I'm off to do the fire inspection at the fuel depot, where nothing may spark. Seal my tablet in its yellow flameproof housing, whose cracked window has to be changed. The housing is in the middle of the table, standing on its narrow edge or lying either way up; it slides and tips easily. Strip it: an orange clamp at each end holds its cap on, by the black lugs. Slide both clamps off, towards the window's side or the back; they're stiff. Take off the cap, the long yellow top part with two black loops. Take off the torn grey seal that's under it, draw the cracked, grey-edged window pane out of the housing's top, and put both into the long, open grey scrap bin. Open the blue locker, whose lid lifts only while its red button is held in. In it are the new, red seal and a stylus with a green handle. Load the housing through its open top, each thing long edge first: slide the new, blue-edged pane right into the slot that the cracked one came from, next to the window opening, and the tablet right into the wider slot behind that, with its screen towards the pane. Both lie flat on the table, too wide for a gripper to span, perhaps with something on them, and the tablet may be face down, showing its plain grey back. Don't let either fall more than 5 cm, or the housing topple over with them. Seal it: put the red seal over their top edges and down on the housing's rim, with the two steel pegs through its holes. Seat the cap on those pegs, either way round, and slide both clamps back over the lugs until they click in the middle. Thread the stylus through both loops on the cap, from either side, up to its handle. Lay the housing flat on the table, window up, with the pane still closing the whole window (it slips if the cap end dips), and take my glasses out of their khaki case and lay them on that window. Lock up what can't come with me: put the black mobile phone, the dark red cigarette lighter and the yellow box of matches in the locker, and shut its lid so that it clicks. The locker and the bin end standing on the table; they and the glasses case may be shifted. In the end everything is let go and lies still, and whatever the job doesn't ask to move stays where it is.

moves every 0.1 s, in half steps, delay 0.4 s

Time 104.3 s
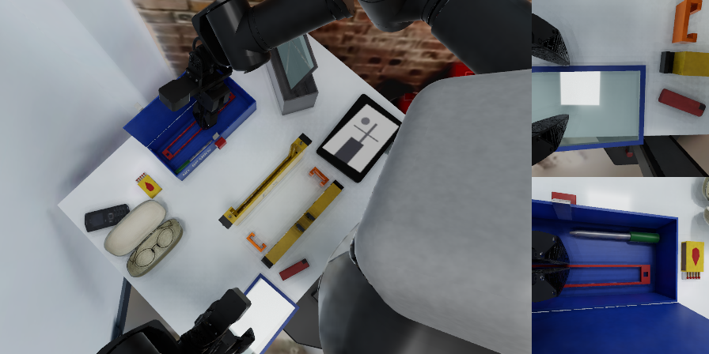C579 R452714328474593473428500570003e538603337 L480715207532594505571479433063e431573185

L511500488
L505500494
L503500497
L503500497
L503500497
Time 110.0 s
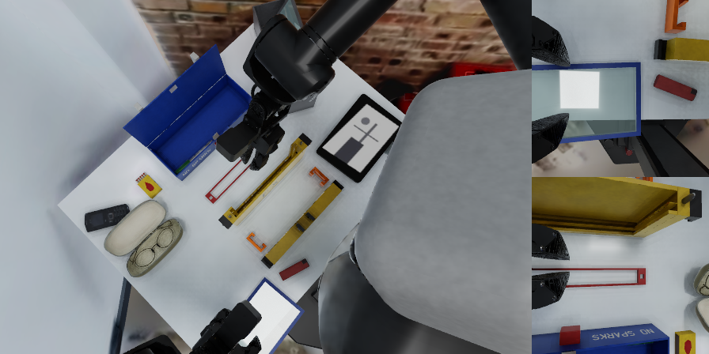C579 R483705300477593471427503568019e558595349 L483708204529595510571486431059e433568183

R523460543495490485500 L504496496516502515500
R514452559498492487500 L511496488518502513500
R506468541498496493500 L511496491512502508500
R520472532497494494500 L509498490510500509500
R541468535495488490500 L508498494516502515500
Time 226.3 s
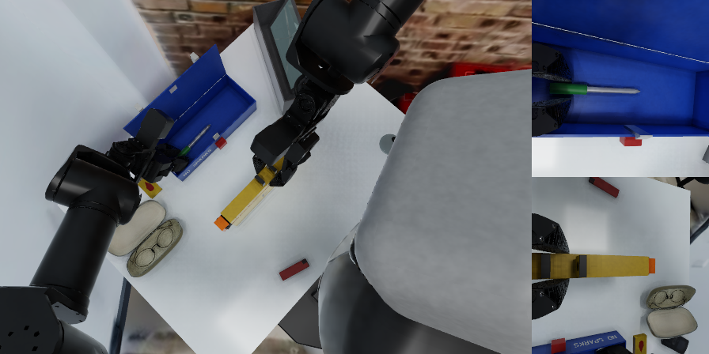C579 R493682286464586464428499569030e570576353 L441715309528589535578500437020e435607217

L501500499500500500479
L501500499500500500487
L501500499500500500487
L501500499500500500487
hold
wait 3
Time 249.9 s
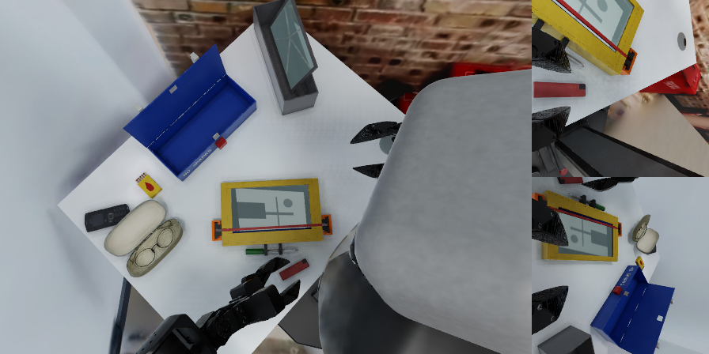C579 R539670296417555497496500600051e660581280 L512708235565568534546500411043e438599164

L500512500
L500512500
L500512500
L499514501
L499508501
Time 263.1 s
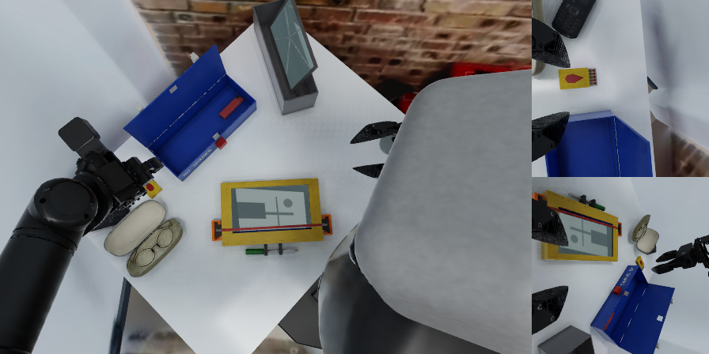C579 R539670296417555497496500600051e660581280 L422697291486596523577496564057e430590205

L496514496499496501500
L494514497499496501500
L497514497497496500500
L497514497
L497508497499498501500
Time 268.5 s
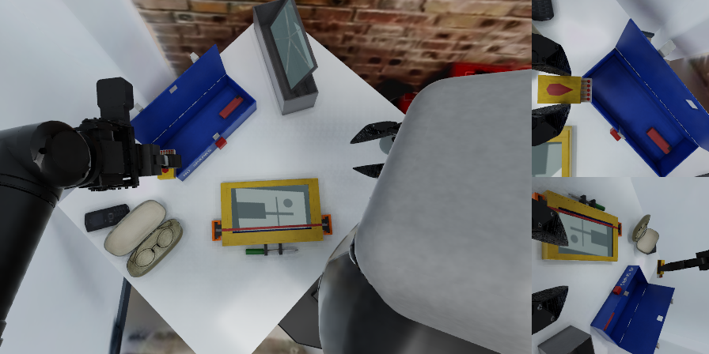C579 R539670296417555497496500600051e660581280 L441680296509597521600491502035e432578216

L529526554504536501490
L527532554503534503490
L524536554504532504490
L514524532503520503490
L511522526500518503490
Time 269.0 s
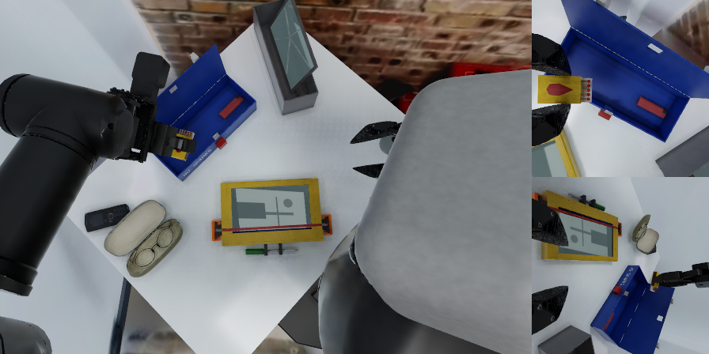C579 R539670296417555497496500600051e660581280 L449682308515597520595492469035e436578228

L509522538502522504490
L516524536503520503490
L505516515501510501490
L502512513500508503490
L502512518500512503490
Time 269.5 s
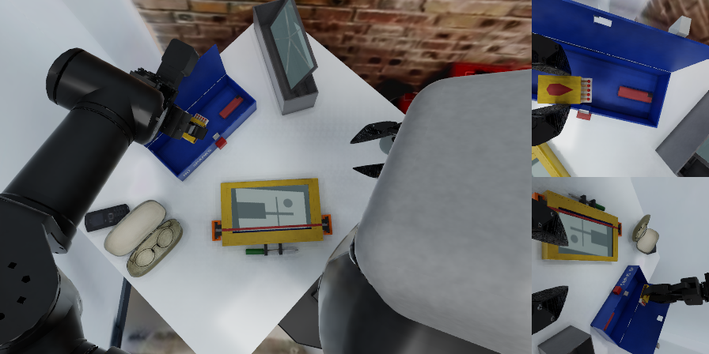C579 R539670296417555497496500600051e660581280 L454689319517597520584496447035e441581238

L506512517501512501490
L501512511501508501490
L500508508
L502508510500504500490
L502506510500506500490e503520503
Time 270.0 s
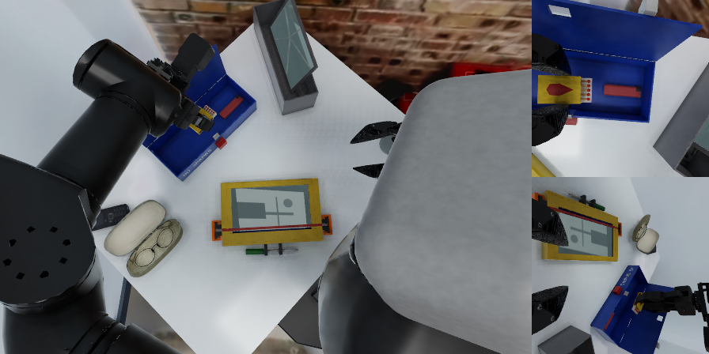C579 R539670296417555497496500600051e660581280 L457692326518596519577499436035e445584244

L499508507500506503490e501520501
L505504510500504500490
L499502507
L497500503
L496502499
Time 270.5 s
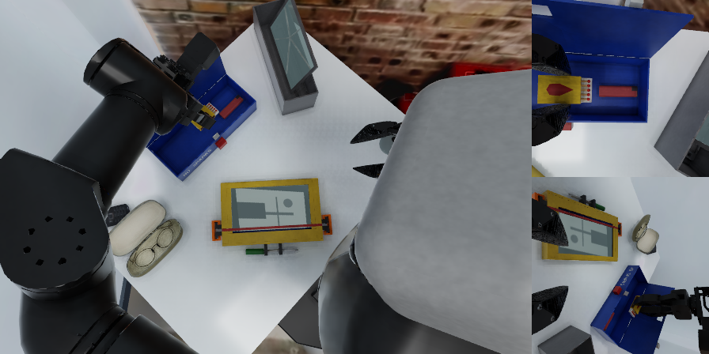C579 R539670296417555497496500600051e660581280 L458694328518597519573500432035e447586246

L496502499
L496500499
L496500499
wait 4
L500526500
L501550499
L504544496
L504534498
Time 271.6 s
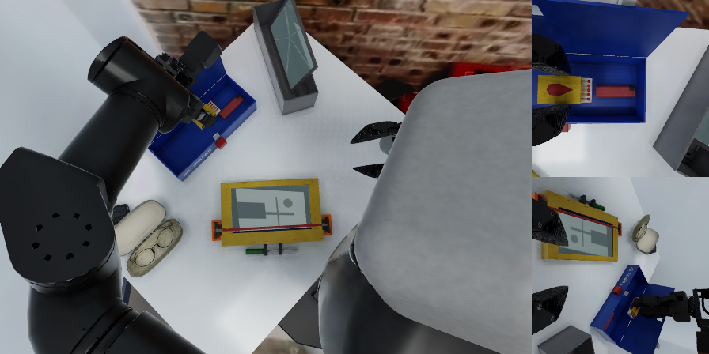C579 R539670296417555497496500600051e660581280 L459695329518597518572500431035e448588247

L501534501
L503536497
L501530499e503532497
L501522501e501530496
L508518500501500496490
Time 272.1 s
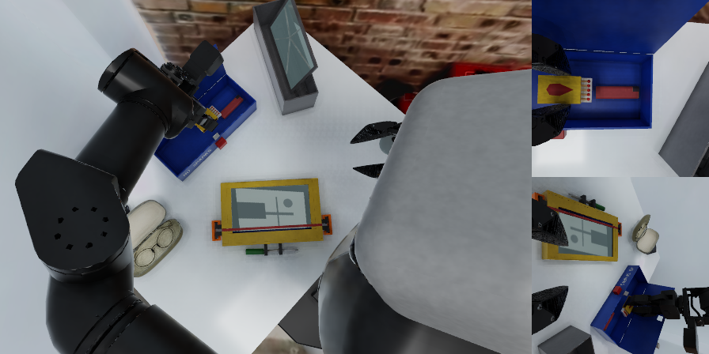C579 R539670296417555497496500600051e660581280 L459703329518597519572500431035e449593248

L504510498
L503510497
L503512497
L504514498
L503514500
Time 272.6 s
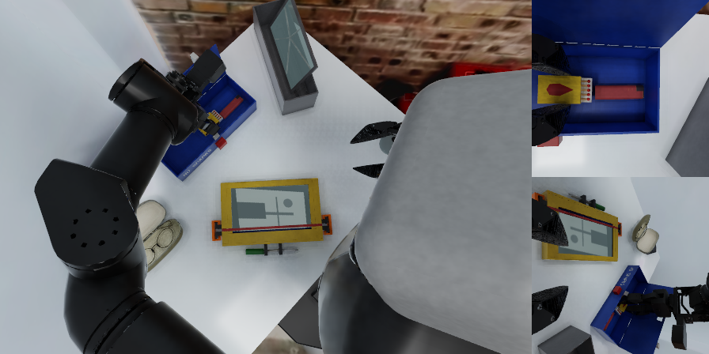C579 R539670296417555497496500600051e660581280 L459709329518597519572500430035e450599248

L503514500
L504508498499500499514e501518496
L504504498499500499507e501514496
L506500503501498499505
L507500498
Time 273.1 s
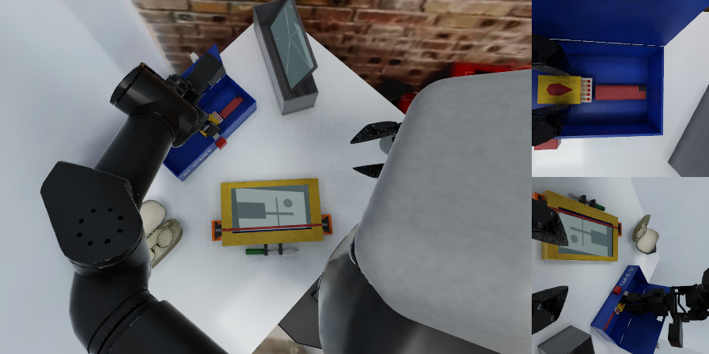C579 R539670296417555497496500600051e660581280 L458712329519596519572500430035e451601248

L507500498
L507502498
L507502498
L506502497
L504502498
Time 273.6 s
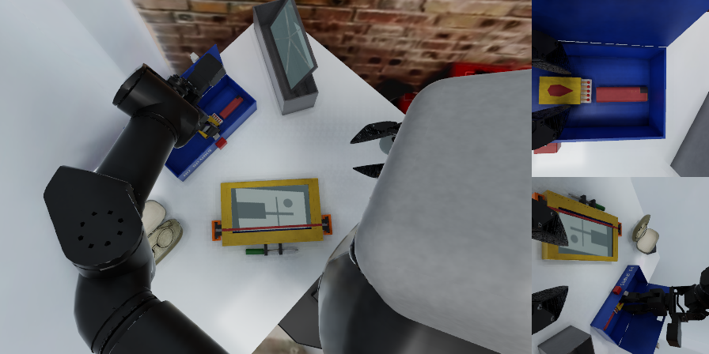C579 R539670296417555497496500600051e660581280 L458712329518597519572500430040e451603247

hold
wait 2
L501454499
L500408497
L482400475492508500530
L463422445482514502530
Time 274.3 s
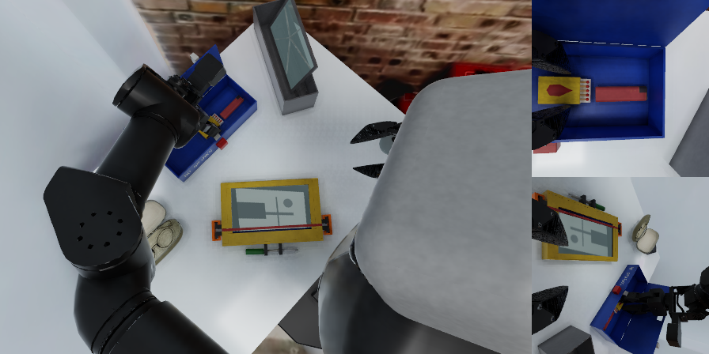C579 R539670296417555497496500600051e660581280 L459712329518596519572500430040e450602247

L450458433480514507522
L452480437483514506508
L456490436485514505500
L467492465493508505500
L460494469496506504500
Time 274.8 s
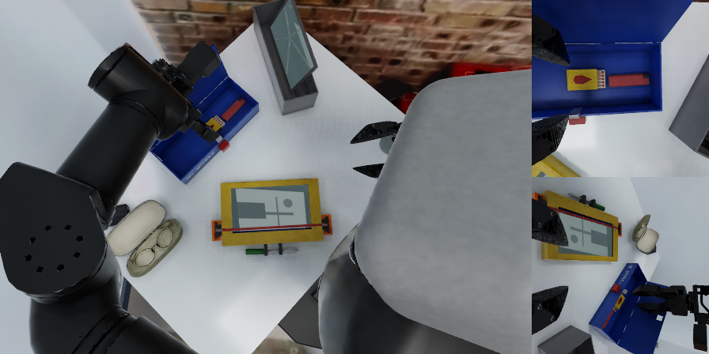C579 R539670296417555497496500600051e660581280 L457696320521597507567491426065e446590244

L451496458496510504500
L437498448495512506500
L459496468497506503500
L458498472500506503500
L446500464502510504500
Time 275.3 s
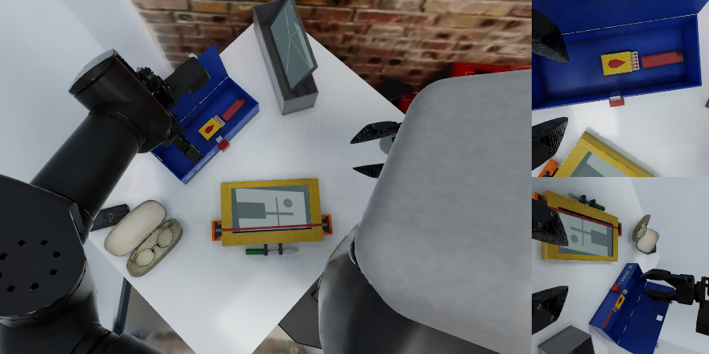C579 R539670296417555497496500600051e660581280 L450694307519598495559485421069e442585240

L431502454500510506500
L433502458502510504500
L432502459504510504500
L429504459506510505500
L451502474503504506500
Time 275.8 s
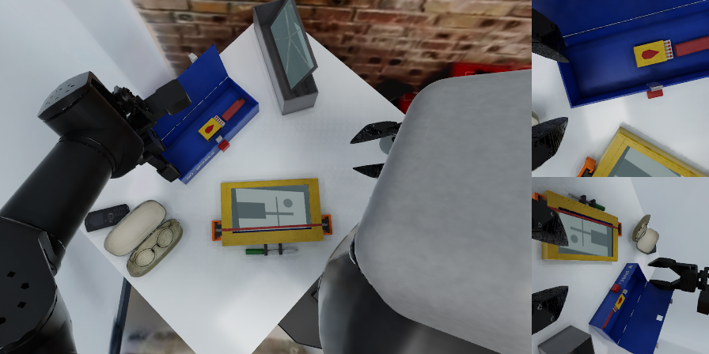C579 R539670296417555497496500600051e660581280 L438694297517598492552484416069e438583232

L452502475504504504500
L439502472506510505500
L423504460506508505500e490494469
L448500477504504504500
L444500476503504506500
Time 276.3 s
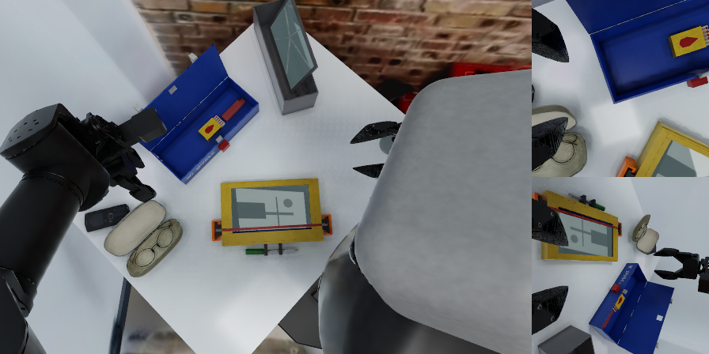C579 R539670296417555497496500600051e660581280 L426696288514599493544487411069e434582223

L438502470506510505500
L424506458506508505500
L451504474504504504500
L449502475504504504500
L442502472504508504500
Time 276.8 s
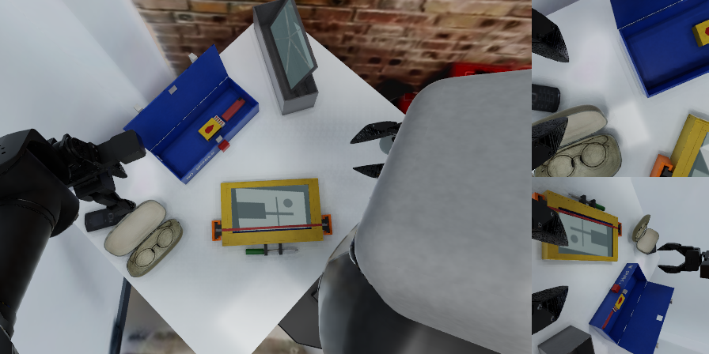C579 R539670296417555497496500600051e660581280 L414697280512599496537492407069e432582218

L430506464506506505500
L448504474504504504500
L459510479502502504500
L468514485503504503500
L471516487
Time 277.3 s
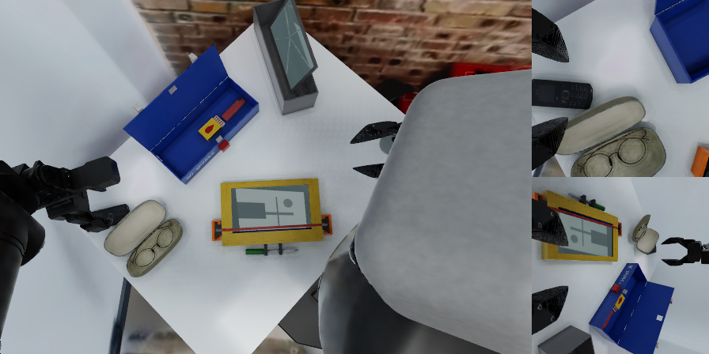C579 R539670296417555497496500600051e660581280 L401699273510600499530496405069e431585212

L474512490
L479508497502502504500
L482504499
L484502499
L483504498503502503500
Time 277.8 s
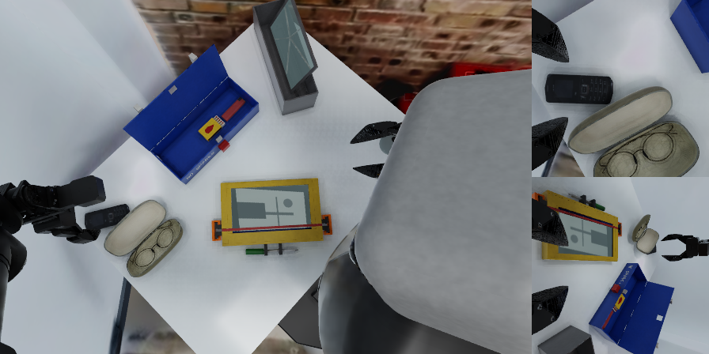C579 R539670296417555497496500600051e660581280 L394702267509600500527498404069e431590211

L483504498
L484504496
L487500502
L492496503
L493494505
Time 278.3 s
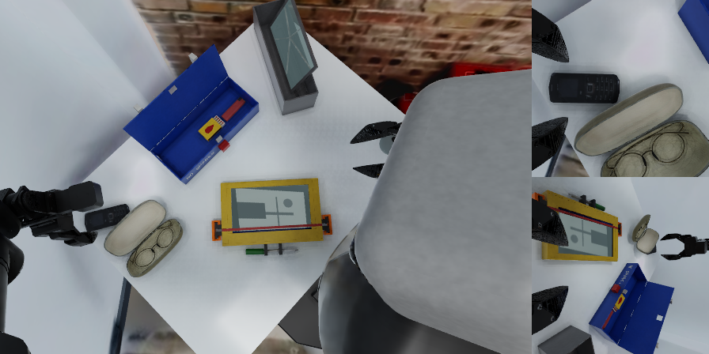C579 R539670296417555497496500600051e660581280 L392705266508600501525499403069e431592212

L492496503
L492496503
L493496502
L496498502
hold
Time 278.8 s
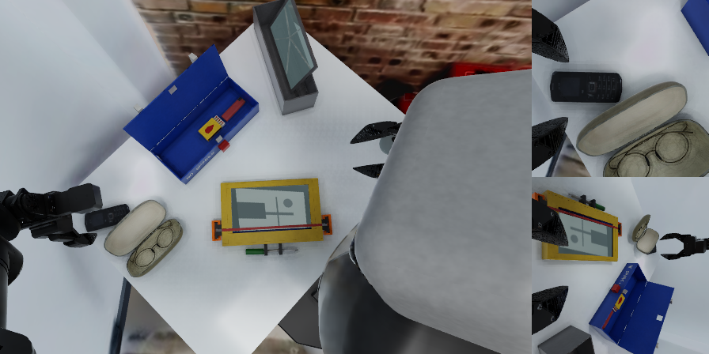C579 R539670296417555497496500600051e660581280 L391705266508600501525499403069e431593212

hold
hold
hold
L501518501
L504532501500502500500
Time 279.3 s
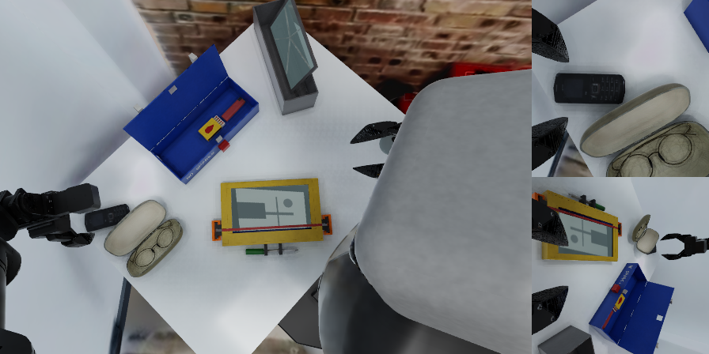C579 R539670296417555497496500600051e660581280 L390705266507600501525500403069e431593212

L507534498
L504528498
L503520500
L503516500
L500514500
L501514499
L501512499
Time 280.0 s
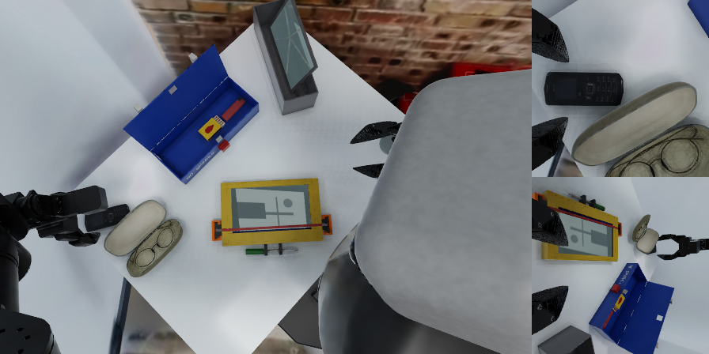C579 R539670296417555497496500600051e660581280 L390711266507600502524500403069e432597215

L501512501
L501514501
L501510501
L501504499500500500460
L500500500500500500460
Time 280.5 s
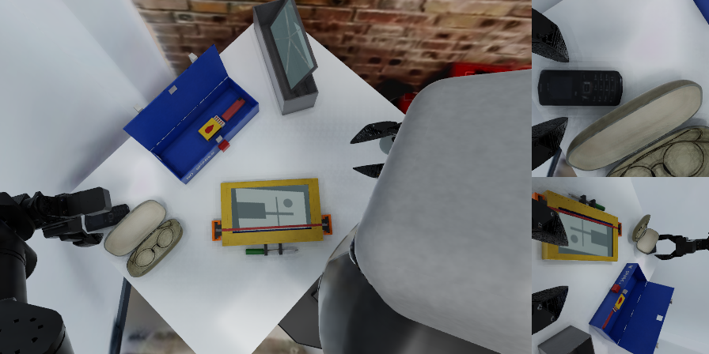C579 R539670296417555497496500600051e660581280 L391714266507600501524500403069e433600216

L501500499500500500460
L500500497500500500460
L500500497500500500460
L498500496500500500460
hold
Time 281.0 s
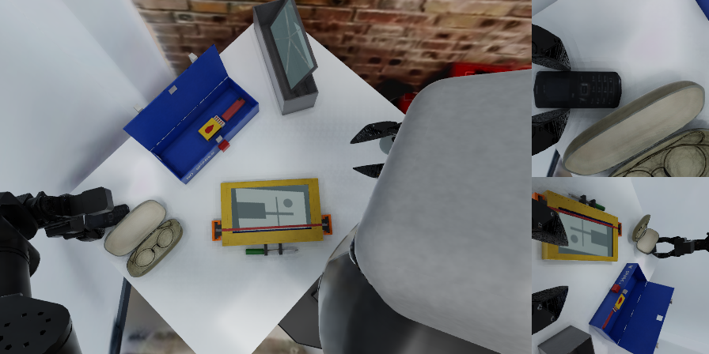C579 R539670296417555497496500600051e660581280 L391716267507600502524500403048e434602217

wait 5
L498476511
L494450522
L500416524
L512398519
L536418520501496499490
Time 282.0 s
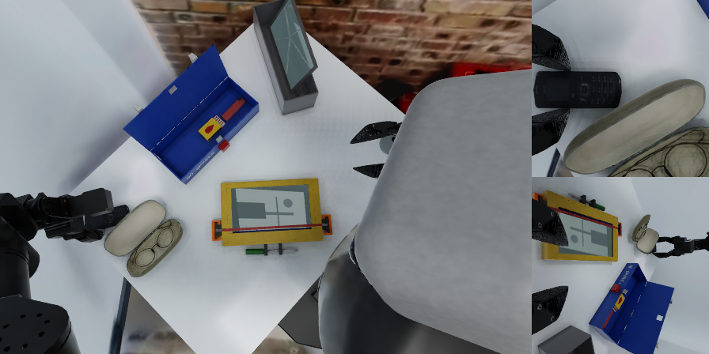C579 R539670296417555497496500600051e660581280 L391715266507600501524500403048e433600216

L555448520501494496490
L567464515501498493490
L539478508
L542482511500496497490e501472496
L554482514500492497490e503466497
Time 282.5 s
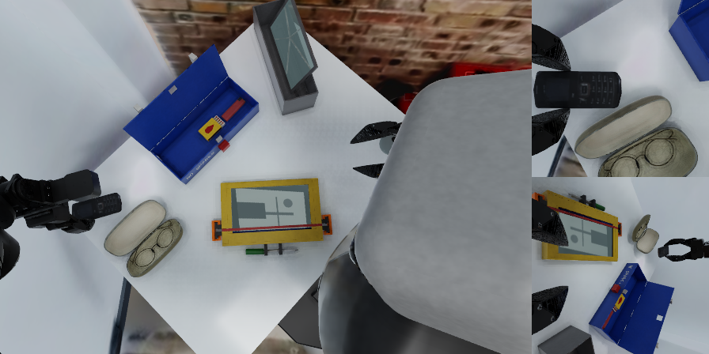C579 R539670296417555497496500600051e660581280 L395697271507600502526500404048e430586211

L569476522501496496490
L545486513
L541492521501494499490
L550492534501486499490
L566488544500486497490
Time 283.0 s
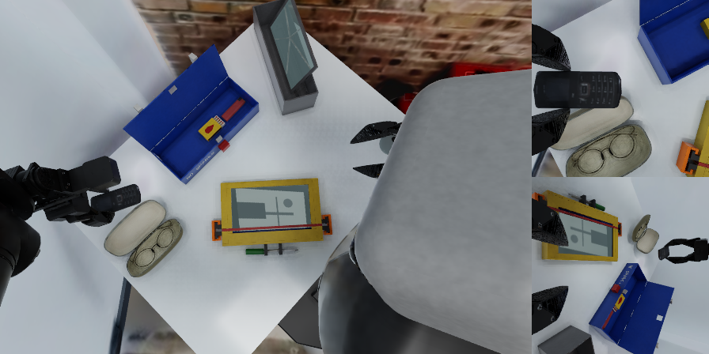C579 R539670296417555497496500600051e660581280 L408691275511599503531500405048e430578208

L541492529500494500490
L536500535500490500490
L540506548499480501490
L557506560499482501490
L537504536500490500490e512494543
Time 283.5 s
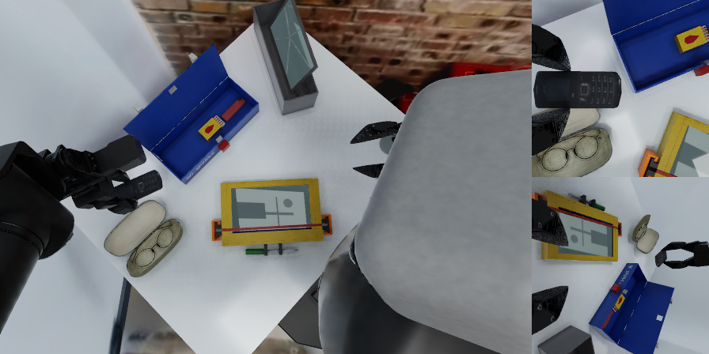C579 R539670296417555497496500600051e660581280 L420689281512599505539500408048e431574210

L530510538499488501490e516500547
L528516547496480504490
L540514558497480503490
L526508540499488501490
L519508533499490501490
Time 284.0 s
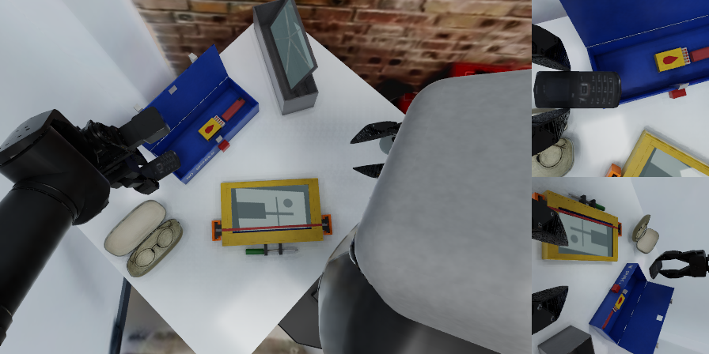C579 R539670296417555497496500600051e660581280 L429690291511599506553499415048e434574220

L516510530499486501490
L520508532500490500490
L517506526500492500490
L512504522499492501490
L511504518
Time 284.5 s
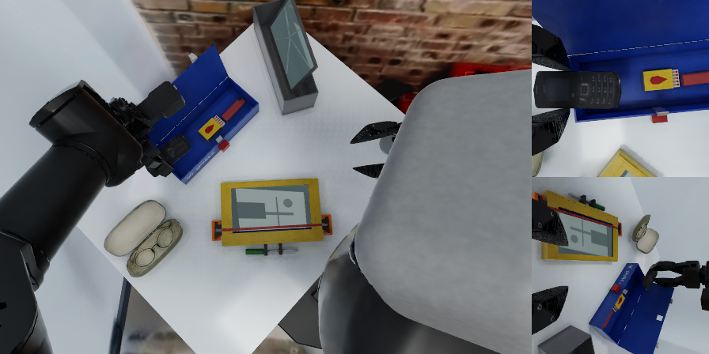C579 R539670296417555497496500600051e660581280 L435693301507600505565499424048e438577231

L509502517501496501490
L508502512500494500490
L510502512
L510504512500496500490
L508504510
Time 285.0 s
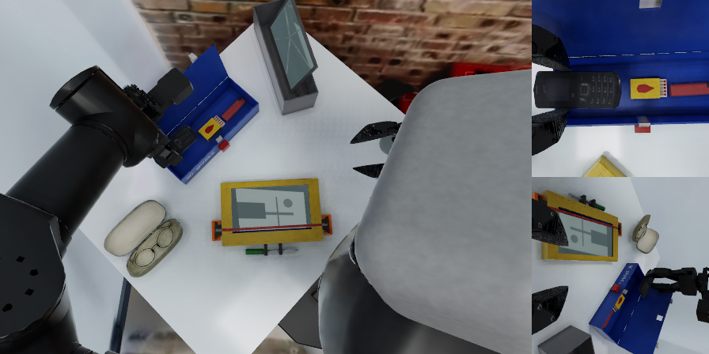C579 R539670296417555497496500600051e660581280 L438694306506600505569499428048e441579237

L505500507
L502500504
hold
hold
L503500503
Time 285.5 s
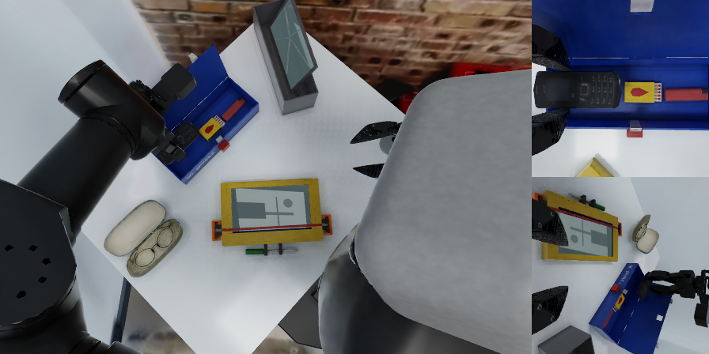C579 R539670296417555497496500600051e660581280 L440695308506600505572499430048e442581239

hold
hold
hold
hold
L506524497500498500490
L508546494
